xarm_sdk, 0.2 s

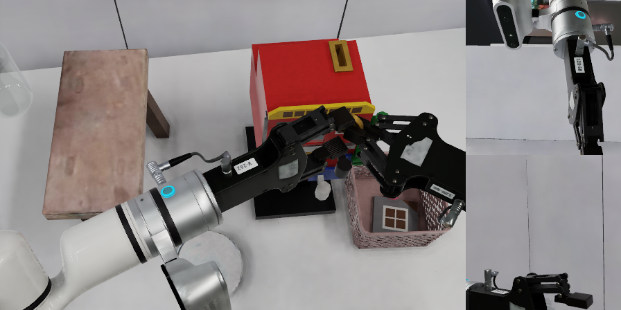R 367 -73 367, 64 76 -8, 77 -64 0, 6. L 362 -48 368, 34 -94 3, -5 -5 -100, 47. Camera 109 81 834, 46 -6 -88, -12 -99 0
right.set_servo_cartesian([366.6, -73.1, 367.2, -177.1, -85.4, 47.0])
right.set_gripper_position(81)
left.set_servo_cartesian([361.8, -47.5, 368.2, -88.3, -3.8, -160.0])
left.set_gripper_position(660)

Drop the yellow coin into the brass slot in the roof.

right.set_servo_cartesian([363.4, -87.2, 365.2, -169.0, -83.8, 37.5])
right.set_gripper_position(0)
left.set_servo_cartesian([350.7, -16.3, 359.8, -90.0, -4.3, -158.6])
left.set_gripper_position(673)
